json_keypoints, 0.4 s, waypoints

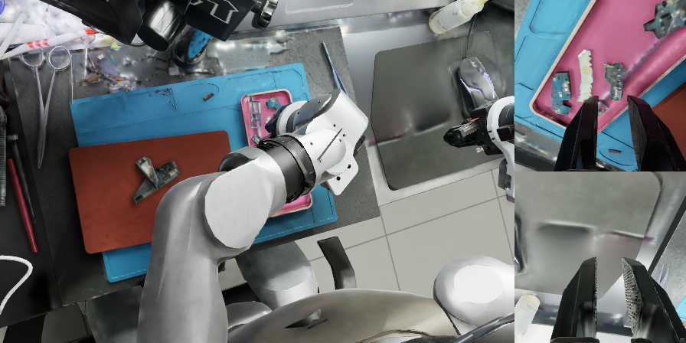R 123 -366 90, 0 -1 -100, -8 100 -1, 17. L 199 -129 34, 2 0 -100, -46 89 0, 21. Camera 210 140 702, -6 -33 -94, -34 -88 33
{"right": {"points": [123.3, -365.2, 210.0, 124.6, -384.6, 90.2, 121.8, -347.9, 89.9]}, "left": {"points": [196.6, -129.1, 153.7, 189.4, -110.5, 33.6, 208.3, -146.7, 33.8]}}

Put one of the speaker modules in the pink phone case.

{"right": {"points": [123.3, -365.3, 210.0, 124.7, -384.1, 90.2, 121.9, -348.4, 89.9]}, "left": {"points": [221.4, 20.5, 167.4, 212.8, 45.1, 47.5, 229.0, -3.1, 47.3]}}
